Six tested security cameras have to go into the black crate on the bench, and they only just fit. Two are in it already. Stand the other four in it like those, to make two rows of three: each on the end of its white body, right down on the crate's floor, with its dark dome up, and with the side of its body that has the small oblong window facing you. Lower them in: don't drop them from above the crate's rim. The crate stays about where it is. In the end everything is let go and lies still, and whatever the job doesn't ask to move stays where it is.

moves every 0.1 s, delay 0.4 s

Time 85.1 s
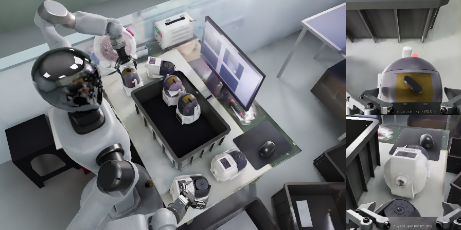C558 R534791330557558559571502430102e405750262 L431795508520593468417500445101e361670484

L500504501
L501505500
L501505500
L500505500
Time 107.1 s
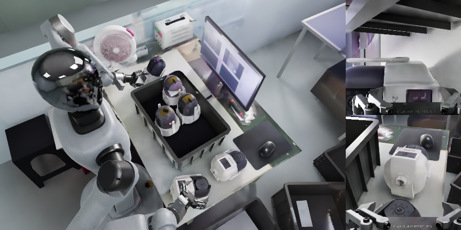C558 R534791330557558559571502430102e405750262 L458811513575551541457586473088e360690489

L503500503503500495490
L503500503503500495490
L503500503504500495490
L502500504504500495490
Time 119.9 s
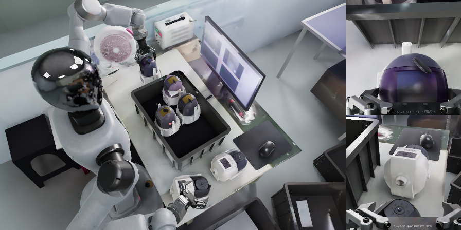C558 R534791330557558559571502430102e405750262 L460787523519592467415499447101e395666491

L507452467
L507455463
L507458459e489467473
L506460458e492466471
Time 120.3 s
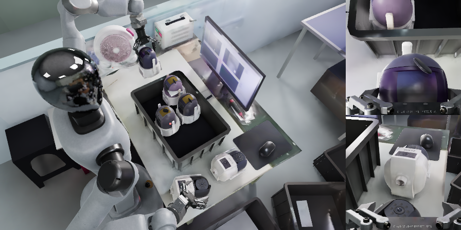C558 R534791330557558559571502430102e405750262 L461765518520593468416499446101e389656485

L505462457
L505464456
L505464455
L506464455
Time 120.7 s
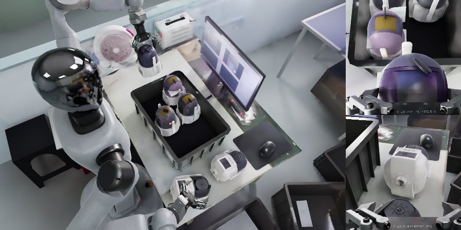C558 R534791330557558559571502430102e405750262 L464748503520592467416499446101e383645476

L506467460e495477469
L505472466e497479470
L502485482
L501494494
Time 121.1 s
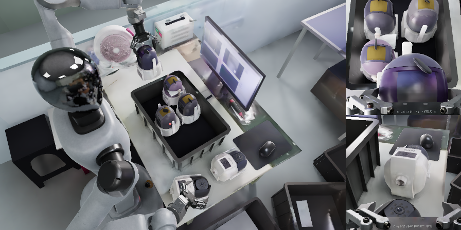C558 R534791330557558559571502430102e405750262 L466734485520592467416499446101e379635465

L501497499
L502497500
L502497500
L502497500
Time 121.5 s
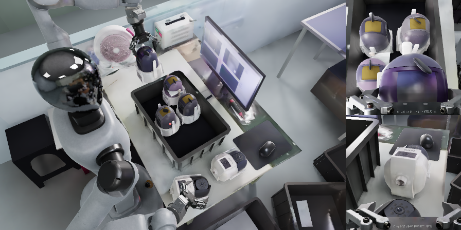C558 R534791330557558559571502430102e405750262 L467727476519592467415499447101e378630458

L501497500
L501498500
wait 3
L504512489e500501501
L508540462e500504506
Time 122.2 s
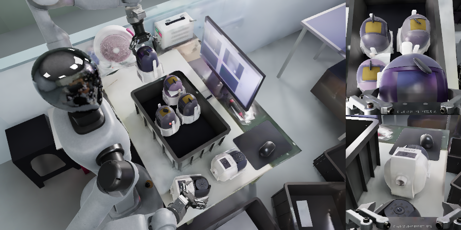C558 R534791330557558559571502430102e405750262 L467727476520592467415500447101e378630458

L504560438e500507510
L494552441499502503490e501506510
L492525469499502502490e500503505
L497506492
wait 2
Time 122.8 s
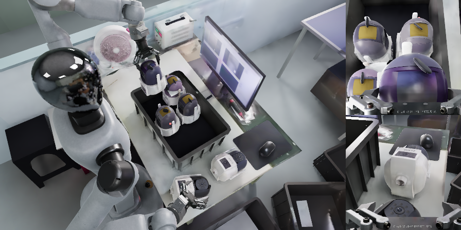C558 R534791330557558559571502430102e405750262 L470744459521593469416500446101e378632460

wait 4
L500507499
L500513498
L499515496
L499515496
L499513497
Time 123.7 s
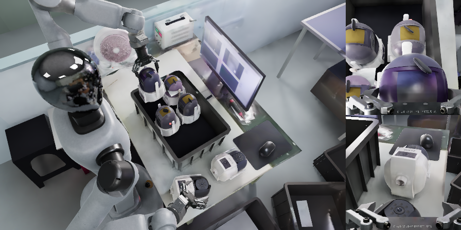C558 R534791330557558559571502430102e405750262 L470746458521593468416500446101e378632461

L499513498
L499514499
L499515498
L499515498
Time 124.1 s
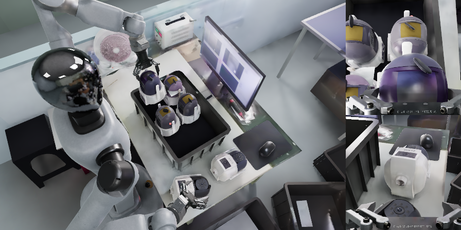C558 R534791330557558559571502430102e405750262 L470752457520593468416500446101e380634464

L499515498
L499512498
L498512498
L499514499
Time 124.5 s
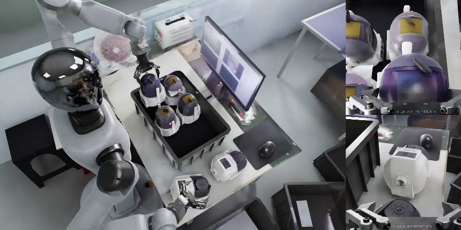C558 R534791330557558559571502430102e405750262 L470758457520593468416500446101e382635466

L499515498
L499515498
L499515498
L499512498
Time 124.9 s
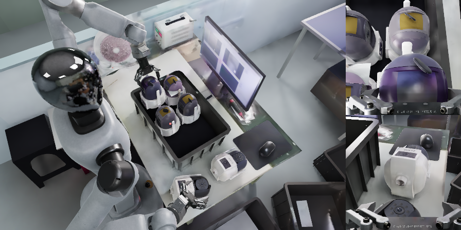C558 R534791330557558559571502430102e405750262 L470764457520593468416500446101e385637469

L499511498
L500513498
L499513497
L499511497
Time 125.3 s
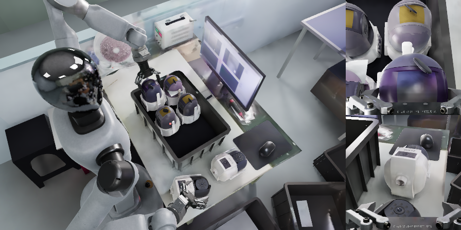C558 R534791330557558559571502430102e405750262 L470769457520593468416500446101e388639471

L500510497
L500510498
L500509498
L501505498
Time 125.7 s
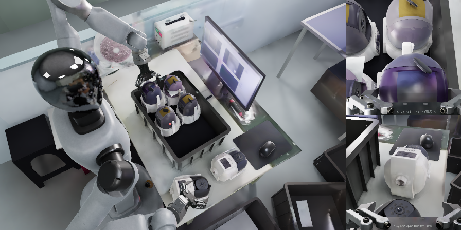C558 R534791330557558559571502430102e405750262 L469775457520593468416500446101e390640474

L501504498
L501505499
L500505499
L501505499
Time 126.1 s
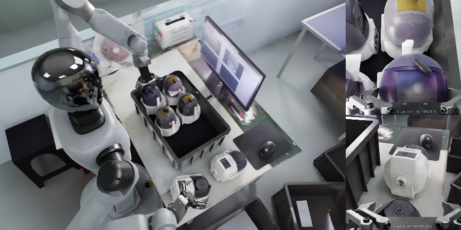C558 R534791330557558559571502430102e405750262 L469778457520593468416500446101e392642475

L501505499
L501504499
L501504499
L501504499
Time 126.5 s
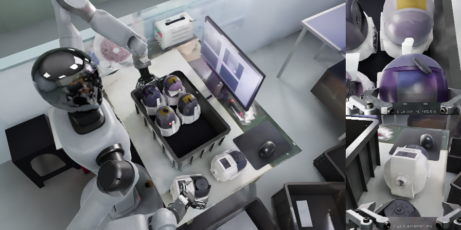C558 R534791330557558559571502430102e405750262 L469780457520593468416500446101e393643476

L501504498
L501503498
L501504499
L501504499
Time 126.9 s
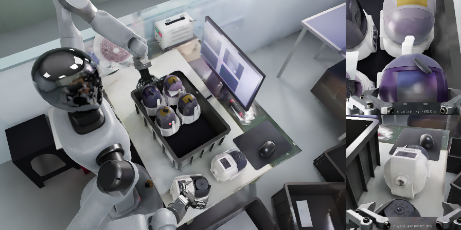C558 R534791330557558559571502430102e405750262 L469782457520593468416500446101e394644477

L501504499
L501504499
L501503499
L501501498
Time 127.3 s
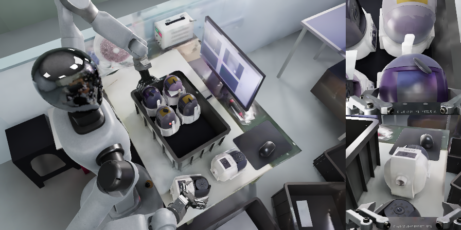C558 R534791330557558559571502430102e405750262 L469784457520593468416500446101e395645478

L501499498
L501499498
L501499498
hold
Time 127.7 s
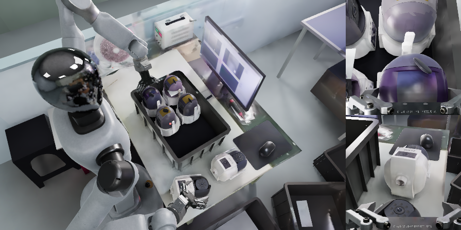C558 R534791330557558559571502430102e405750262 L469786457520593468416500446101e396646479

hold
hold
L500500500500500500514
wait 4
L497487499
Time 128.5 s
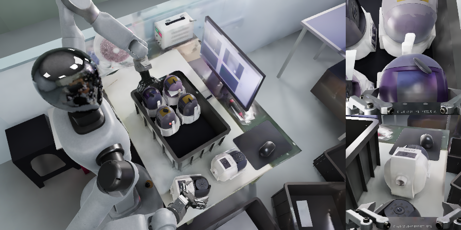C558 R534791330557558559571502430102e405750262 L470785457520593468415500447102e396646479

L496474498
L496468499
L495467499
L494465503
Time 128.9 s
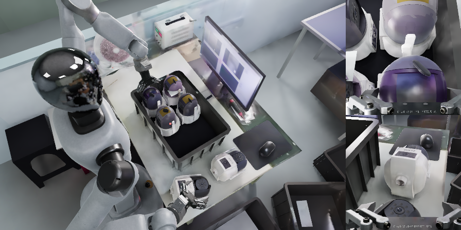C558 R534791330557558559571502430102e405750262 L470783456520592468416500446102e394644477

L493464506
L491463517
L490461526
L489461533
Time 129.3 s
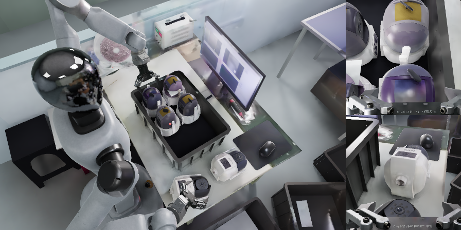C558 R534791330557558559571502430102e405750262 L468769456520592467415500447102e385639471

L489462535
L489463535
L489464534
L491470529
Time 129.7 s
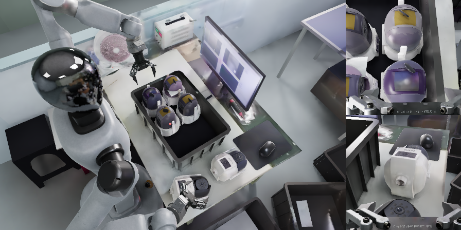C558 R534791330557558559571502430102e405750262 L463753463520592467415499447102e376635464

L494476523
L497488513
L499496506
Le503496497
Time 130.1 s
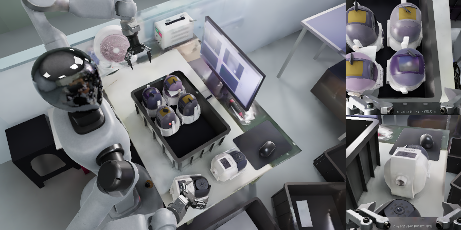C558 R534791330557558559571502430102e405750262 L458738475520592467415500447102e371634460

Le503496497
L499501501
L499502501
hold
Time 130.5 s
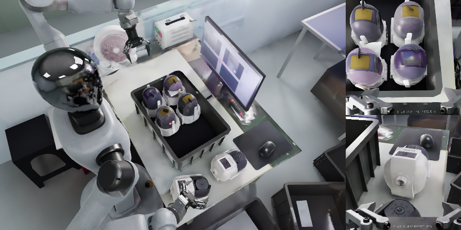C558 R534791330557558559571502430102e405750262 L458735478520592468415500447102e370634459

hold
hold
hold
R499501498499499500500e501497496
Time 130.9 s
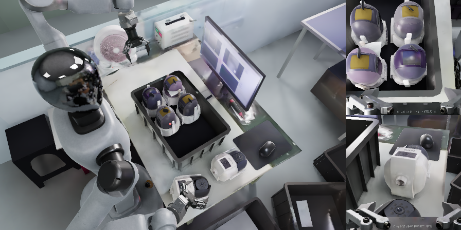C558 R534791330557558559571502430102e405749262 L457735478520593468416500447102e370633458

R496505492496496501500e506490486
R492509483493491503500e513479473
R489512475490487505500e521468462
R488512469487485506500e530458455
R488509469485481507500e539451453
R488505472485478508500e550447455
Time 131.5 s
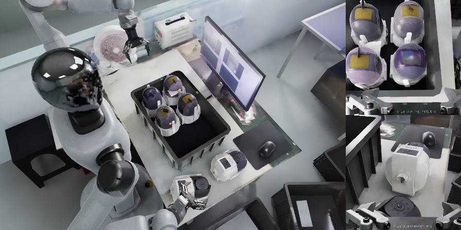C558 R532792328551562560576500435102e409744256 L457735478520593468416500446102e370633458

R491500478487477508500e558446461
R492498485488475509500e565448470
R492496494490474509500e571453479
R493495503492475509500e572461488
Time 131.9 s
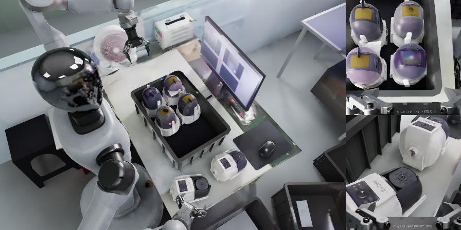C558 R526795317528577557591498458102e424727240 L457735478520593468416500446102e370633458

R492495509494477510500e569470496
R492495514496480509500e563479502
R492497515497483508500e552486506
R493498513499487506500e540492507
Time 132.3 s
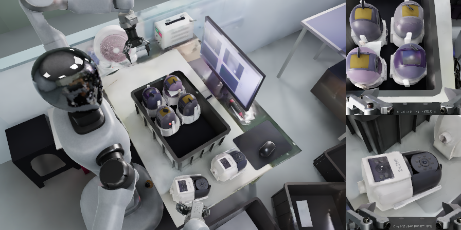C558 R521794314497586551600507494102e450709230 L457735478520593468416500446102e370633458

R497499508500492504500e523496505
R499500502499497502500e510499502
hold
hold
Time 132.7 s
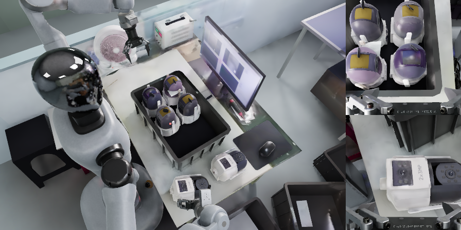C558 R518792320475586544597519518102e471702230 L457735478520593468416500446102e370633458

hold
hold
R499510508499500502500
R498518514498500503500
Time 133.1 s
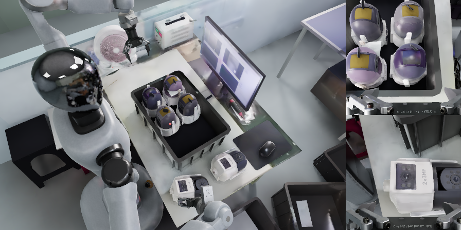C558 R517792321472586543596521521102e477701232 L457735478520593468416500446102e370633458

R497516511498500503500
R496514508
R496514507e509507503
R495513506500500502500e508507503
R498509506
R500505503
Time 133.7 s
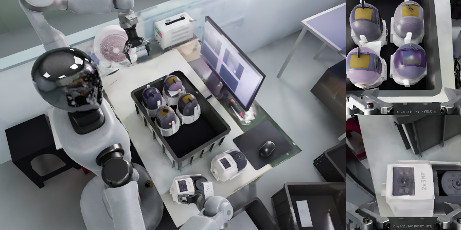C558 R517797326470586541595523520102e483702234 L457735478520593468416500446102e370633458

R499504502
R499505503
R498506503
R497506502
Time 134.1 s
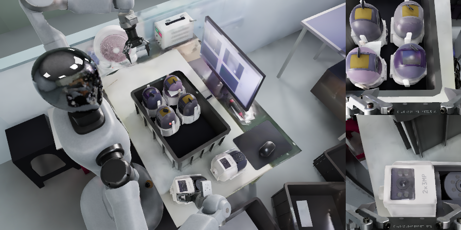C558 R515801328469586541595525520102e486703234 L457735478520593468416500446102e370633458

R497506502
R497506502
R498504501
R499502500
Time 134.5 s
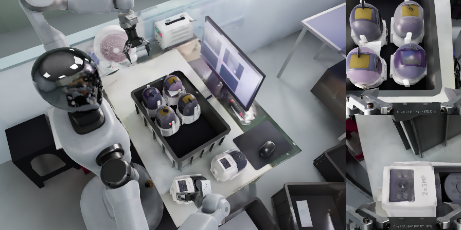C558 R515803329469586541595525520102e487703235 L457735478520593468416500446102e370633458

hold
hold
R500501500499500501460
R500500500499500500460
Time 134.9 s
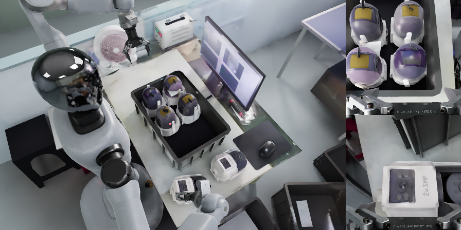C558 R514805329469586541595525520102e488703235 L457735478520593468416500446102e370633458

R499500500500500500460
R499500500500500500460
R500499500500500500460
R500499500500500500460
hold
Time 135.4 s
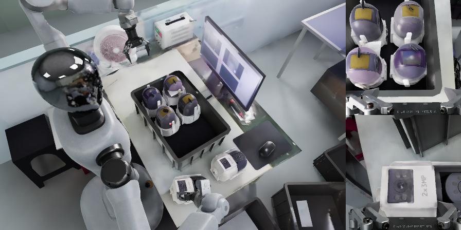C558 R514805329469586540595525520088e488703236 L457735478520593468416500446102e370633458

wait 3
R503492501501496497490
R506484502502492494490
R508488505504491488490
R507498505505491484490
R501499503507492484490
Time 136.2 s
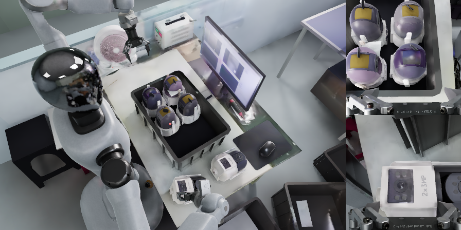C558 R514804328469586539594525522088e487703235 L457735478520593468416500446102e370633458

R498497502507493484490
R497496501507495484490
R497495502508495483490e450510492
R497496501509496483490e445511494
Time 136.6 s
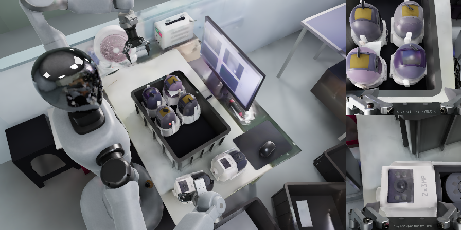C558 R518802329482589542594503535088e479703233 L457735478520593468416500446102e370633458

R498496504510497483490
R498498503509497484490
R497499501509498484490
R498501501510498484490e451507506
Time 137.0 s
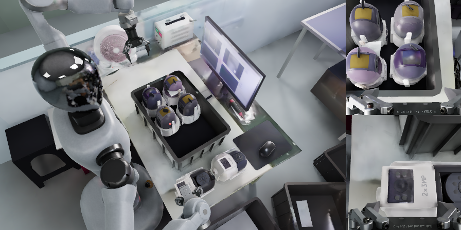C558 R518802328501587550588476541088e461705229 L457735478520593468416500446102e370633458

R497503502510498484490e454511509
R500505502511499484490
R502507501511500484490
R502510500510500484490
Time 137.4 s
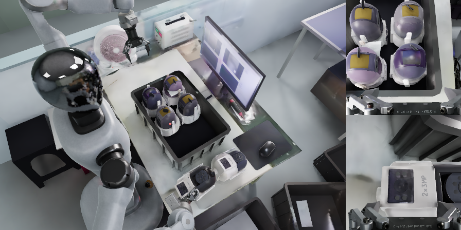C558 R517802328519577560576450541088e442707230 L457735478520593468416500446102e370633458

R502511501511500484490
R503514502511500484490
R504516501510500485490
R503509501507501492490e503513502
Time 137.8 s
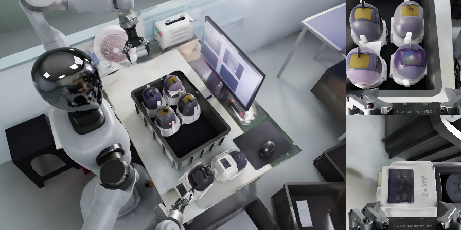C558 R518805328534562571559427535088e427713234 L457735478520593468416500446102e370633458

R504507501506501494490e509507498
R503506503506499491490
R502508502506500492490
R503506501506501494490e507511500
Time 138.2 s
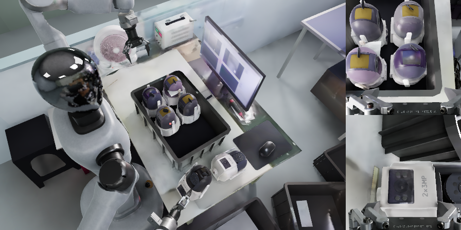C558 R519811328545545577543414526088e420722238 L457735478520593468416500446102e370633458

R503502501504500496490e511504497
R502502501503499496490
R503501502504500495490
R503502502504501495490
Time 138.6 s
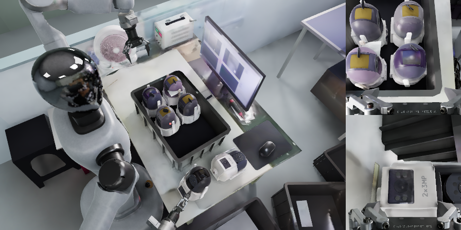C558 R519814329549534580533408519088e422727239 L457735478520593468416500446102e370633458

R503502502504500495490e507508500
R503500501503500496490e510504498
R503499501
R502496502
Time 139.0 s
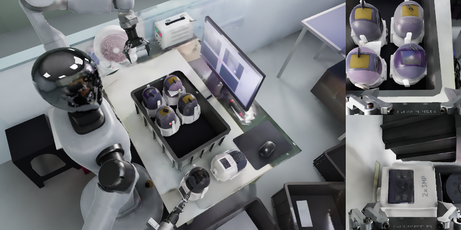C558 R519817329550529582528406517088e424730239 L457735478520593468416500446102e370633458

R502495502
R502495502
R502495502
R501496501
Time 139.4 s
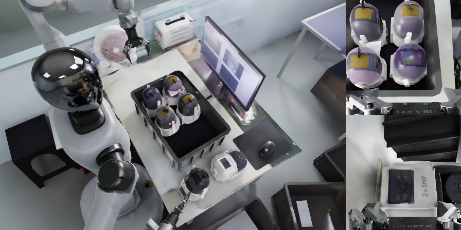C558 R520818329551527582525405516088e426731239 L457735478520593468416500446102e370633458

R501497501
R501498501
hold
hold
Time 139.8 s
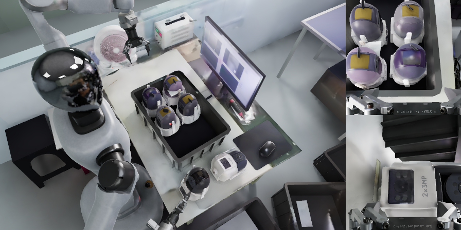C558 R520817329551526582525404515088e426731239 L457735478520593468416500446102e370633458

R495499493500500500514
R491500485500500500514
R487501479499500501512
R485504475
R490490485
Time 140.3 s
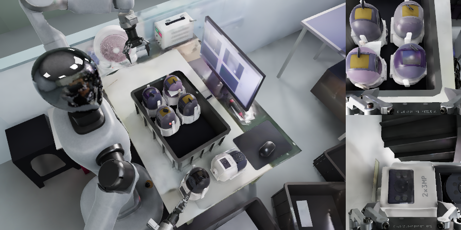C558 R520816329551525583524404514089e426730239 L457735478520593468416500446102e370633458

R496476495e501468491
R501471508e504471492
R501478512
R500489507
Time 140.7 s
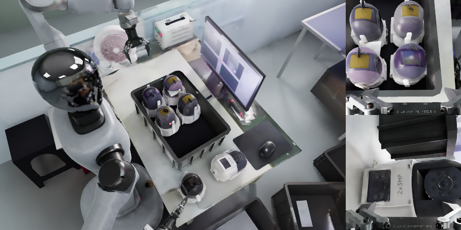C558 R516812322551524582524404513101e424724237 L457735478520593468416500446102e370633458

R498500500
R498507496
R498507496
R498507496
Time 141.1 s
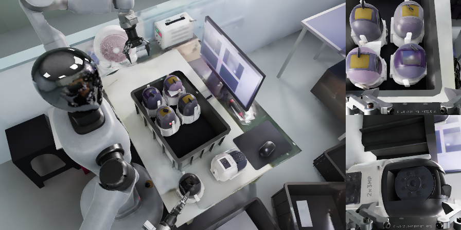C558 R518800326551524583524404513101e424716235 L457735478520593468416500446102e370633458

R498507496
R498505497
R499504498
R499503499
hold
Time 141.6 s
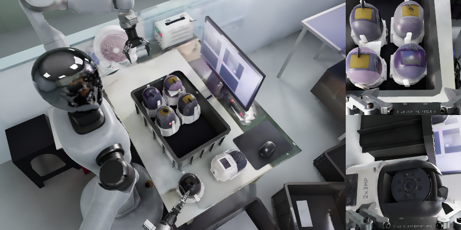C558 R517801326551525583525404514101e424715235 L457735478520593468416500446102e370633458

hold
hold
R500498501497500504500
R501495503493500509500
